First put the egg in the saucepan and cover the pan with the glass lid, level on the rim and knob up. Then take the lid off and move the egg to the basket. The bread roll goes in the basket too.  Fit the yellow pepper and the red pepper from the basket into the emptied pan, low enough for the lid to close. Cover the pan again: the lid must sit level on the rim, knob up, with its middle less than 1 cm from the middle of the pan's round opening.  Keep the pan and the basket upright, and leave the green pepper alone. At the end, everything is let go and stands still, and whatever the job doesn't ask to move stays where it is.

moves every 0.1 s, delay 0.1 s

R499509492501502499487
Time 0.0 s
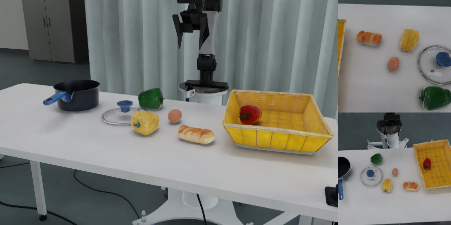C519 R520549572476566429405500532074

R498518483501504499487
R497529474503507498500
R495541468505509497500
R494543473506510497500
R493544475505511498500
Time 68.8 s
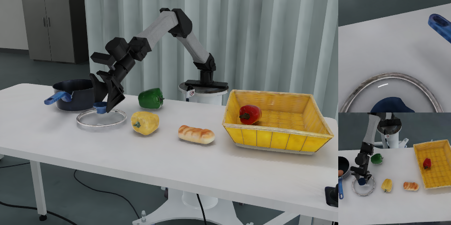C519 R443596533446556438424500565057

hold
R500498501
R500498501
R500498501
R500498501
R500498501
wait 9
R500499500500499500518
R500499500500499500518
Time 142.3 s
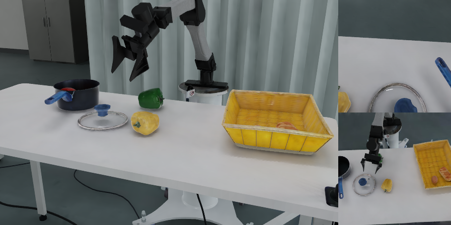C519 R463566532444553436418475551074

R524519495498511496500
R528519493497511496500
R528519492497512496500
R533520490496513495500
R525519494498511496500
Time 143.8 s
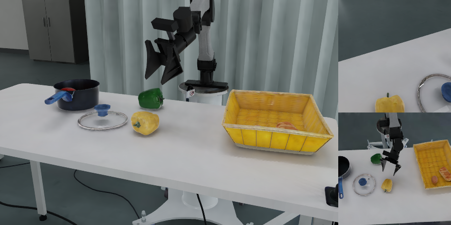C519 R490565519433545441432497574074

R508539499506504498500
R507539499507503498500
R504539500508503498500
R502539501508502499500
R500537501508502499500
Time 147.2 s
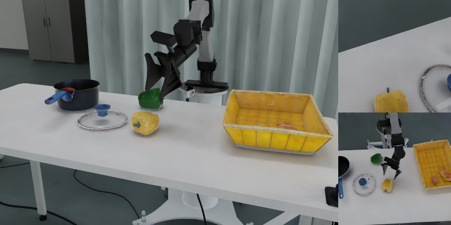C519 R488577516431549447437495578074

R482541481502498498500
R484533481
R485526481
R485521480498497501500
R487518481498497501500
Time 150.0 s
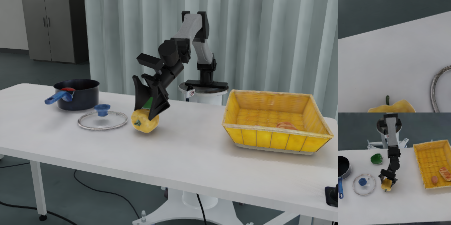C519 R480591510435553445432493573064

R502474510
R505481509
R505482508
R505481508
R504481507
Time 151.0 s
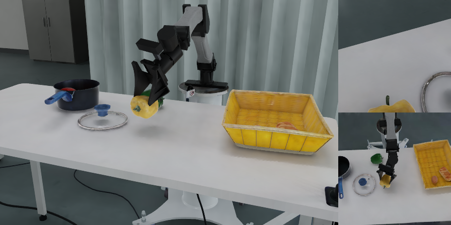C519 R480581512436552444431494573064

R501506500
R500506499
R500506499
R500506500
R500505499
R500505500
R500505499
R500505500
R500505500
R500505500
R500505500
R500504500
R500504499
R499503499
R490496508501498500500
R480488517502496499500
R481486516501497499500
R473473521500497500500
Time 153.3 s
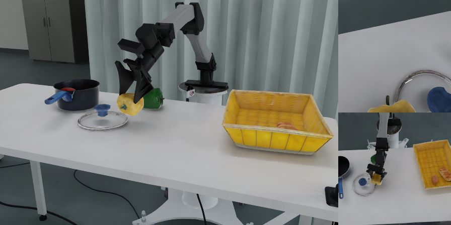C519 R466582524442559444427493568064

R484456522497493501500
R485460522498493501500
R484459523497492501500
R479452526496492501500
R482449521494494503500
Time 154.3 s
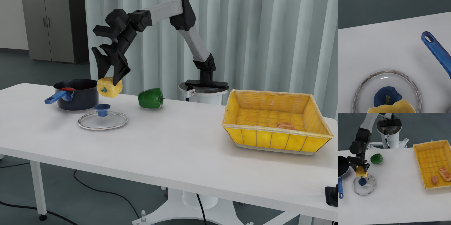C519 R446573543453563438419497558064

R479449523493493506500
R476450527493492505500
R481452521494494505500
R478457523494494506500
R478467523495493505500
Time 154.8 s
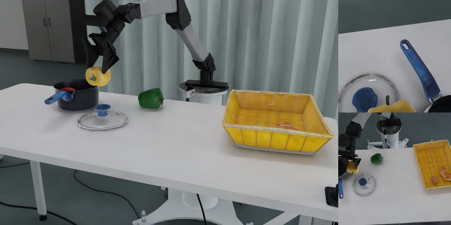C519 R435565553455559433416498555064

R475475526496492504500
R481479519496493503500
R477486521497493503500
R478494522497492502500
R476495522497491502500
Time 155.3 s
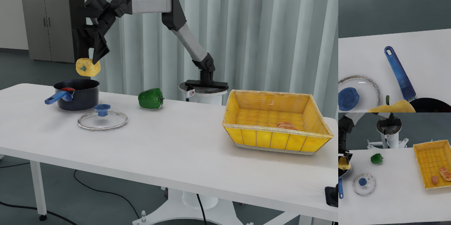C519 R426560562457555428413497549064

R478499522497491501500
R482499519497491501500
R490500513498491501500
R495498507498492501500
R498494503498493501500
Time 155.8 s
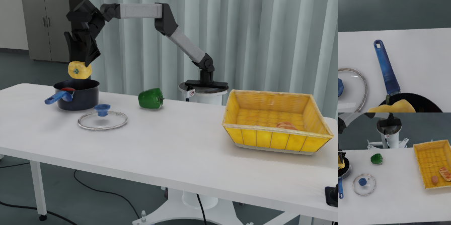C519 R417565570464554424409499542064

R499494502498495502500
R498494503498496502500
R498496504499496501500
R498499504499497501500
R497502504499497500500
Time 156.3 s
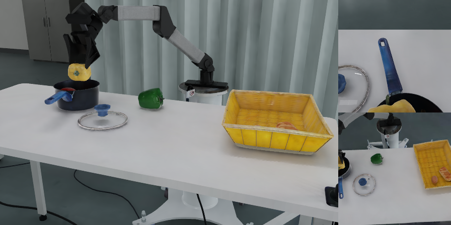C519 R416568570469553421407500536064

R498501504
R498499504
R498498504
R498497503
R498497503
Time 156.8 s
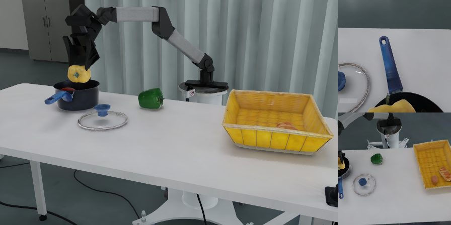C519 R416568570471553420406500534064

R498497503
R498497503
R498496503
R499495502
R499495501
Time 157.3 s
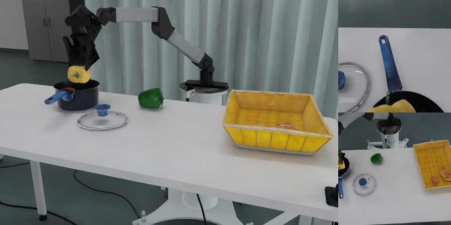C519 R416569571471553420406500535064

R500495500
R500495499
R500497499
R500497499
R500497499
R500497499
R500497500
R500498500
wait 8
R500506500500496501500
R501513500500493501500
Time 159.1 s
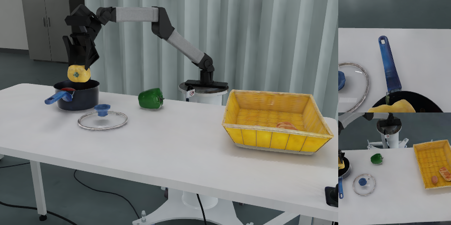C519 R416568571471552420406500534064

R501521500501493501500
R500530500502494499500
R500539498503496498500
R500542496504497497500
R500546495504498496500
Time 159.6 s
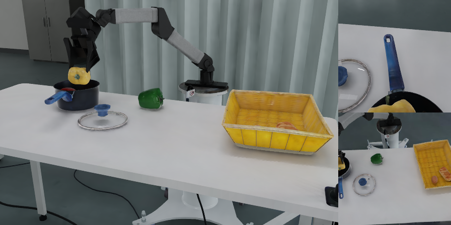C519 R416573570476553419404498527064

R499543495504499497500
R498536496504499497500
R497533497504500498500
R497530497503500499500
R497525497503500499500
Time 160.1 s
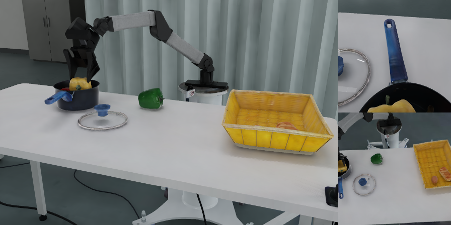C519 R416582570478555420404500526064

R497523497503500500500
R497525497504501499500
R497526496504501499500
R497526497504501499500
R496523497503501500500
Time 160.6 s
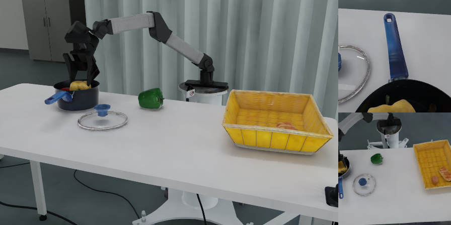C519 R416585570479556420403501526064

R496518497503501500500
R496516497503501501500
R497516497503501500500
R497514497503501501500
R497514497
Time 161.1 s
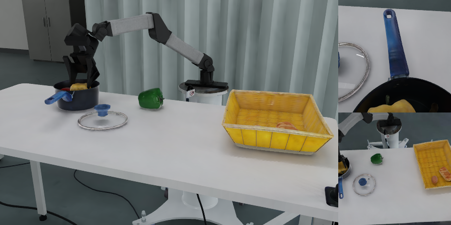C519 R416586570480557420403501526064

R497514497
R497513497
R498510499
R498504500
R498498501
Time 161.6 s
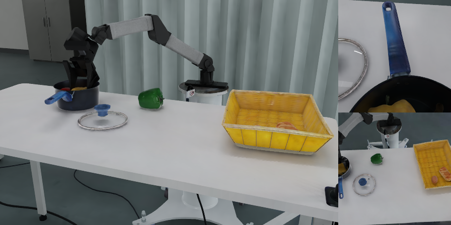C519 R416591569479559422403501526064

R498495501
R498496501
R498496500
R498496500
R498496501
R499496501
R499496500
R499496500
R499496500
R500497500
R500497499
R500497500
R500497500
R500497500
R500498500
R500497500500500500514
R500497500500500500510
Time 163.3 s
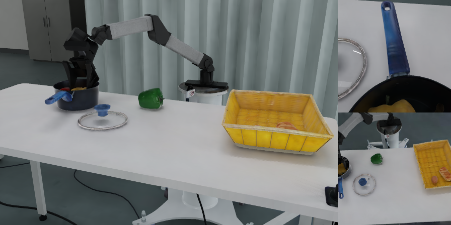C519 R415591569479559422403500526065

R501497500500500500508
R501498500
hold
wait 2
R500492502499500500500
R499485504499501501500
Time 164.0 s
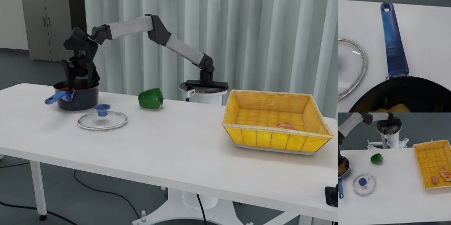C519 R415590569478559422404499526074

R499477505
R501471506498501501500
R503463506498503501500
R507464506499504499500
R514465503501507497500
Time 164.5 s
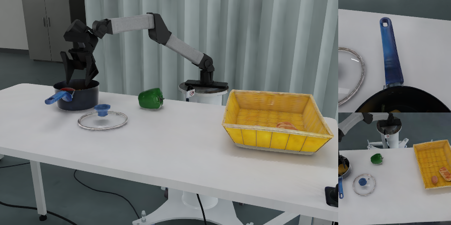C519 R414582569475556421404495527074

R520466499501510496500
R528472494502511495500
R533481488501511494500
R533492482501511495500
R530501482500512495500
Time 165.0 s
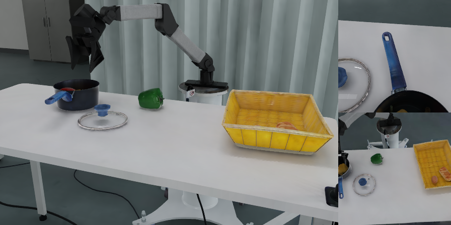C519 R421568568468557424407494535074

R528506483500513495500
R527506483499513496500
R528506481498513497500
R530506479498513498500
R532509478497513499500
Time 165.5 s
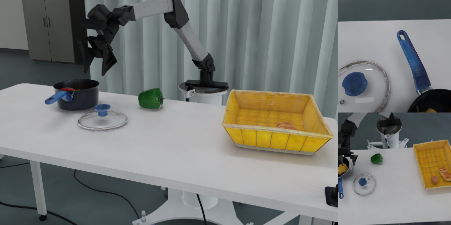C519 R434571560463560429410496544074

R532512477496513499500
R522511485497511499500
R518510487496511499500
R515508489496511499500
R517509491496511498500
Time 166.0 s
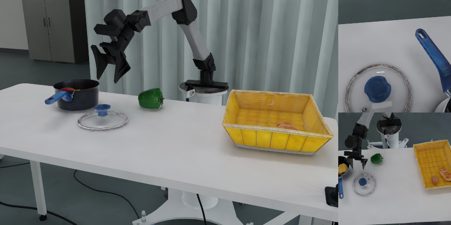C519 R446575551456559432415496552074

R516508492496510498500
R515506493496507498500
R513506495497507498500
R510506497497506498500
R510506498498506498500
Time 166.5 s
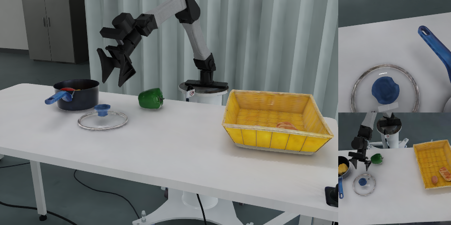C519 R450577548451558435419497558074

R512507498498505498500
R513508498498505498500
R513508498498505498500
R512507499498504498500
R509506500498503498500
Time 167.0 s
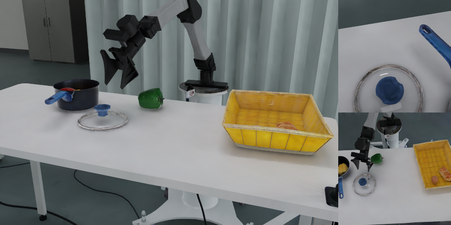C519 R453578546448557436421497562074

R507505502498503497500
R506504503499503497500
R506504503499502497500
R506504503499502497500
R507504503499502497500
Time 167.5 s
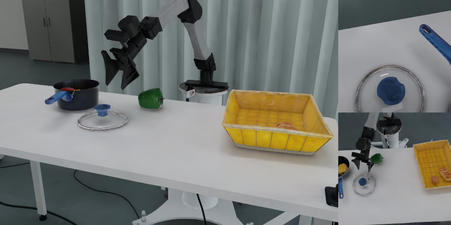C519 R453578546447556437422497563074

R506504502
R504504501
R502503500
R501502500
hold
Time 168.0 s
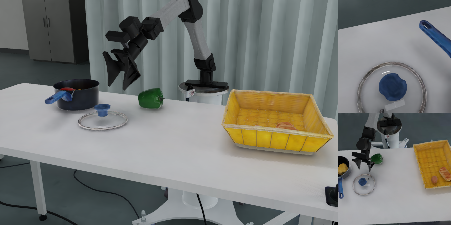C519 R455579547447557437423500564074

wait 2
R495507494
R491515487
R486522481
R481531476
R479537474
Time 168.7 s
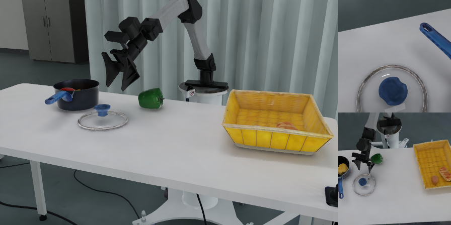C519 R453580544446555436423500564074

R480538476
R481534478
R482529479
R484525481
R486524483
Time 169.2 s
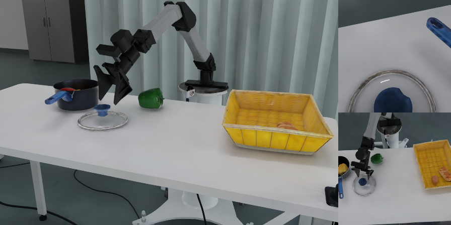C519 R447590537447556437423500564074

R489523487
R491522489
R493520492
R494518493
R495517494
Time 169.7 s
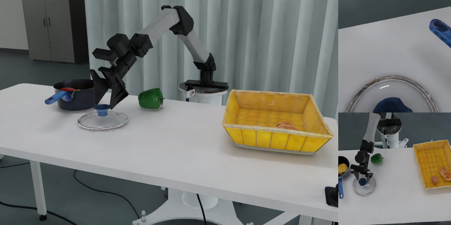C519 R445592534446555436423500564074

R496517495
R496517495
R496518496
R498517497502500499460
R500513499502500499460
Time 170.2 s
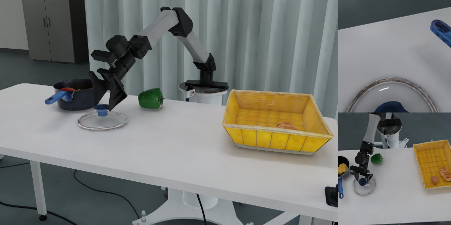C519 R444594533446556436423500564067

R500505499501500500460
R500504500501500500460
R500504501501500499460
R501504502501500499460
R500497500
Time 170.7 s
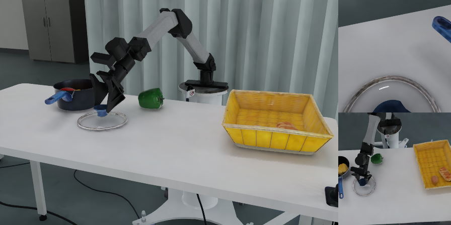C519 R443595532446556437423500564057

R499491499
R499479500
R501468501
R503457504
R503448504
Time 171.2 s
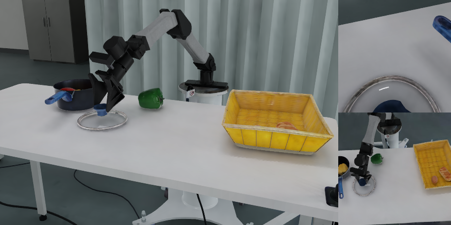C519 R443594532448559439423500564057

R501452502497500503490
R500455500495500504490
R498455498494500505490
R497453496493500506490
R496453496493500506490
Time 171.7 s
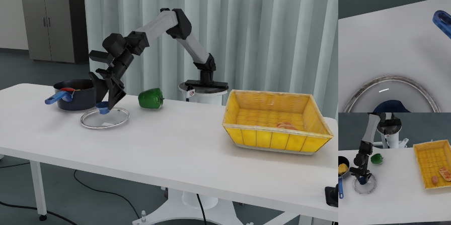C519 R445594534450563441424500564057

R496453496493500506490
R496454496493500506490
R496457496493500506490
R497462497494500505490
R497474497495500504490
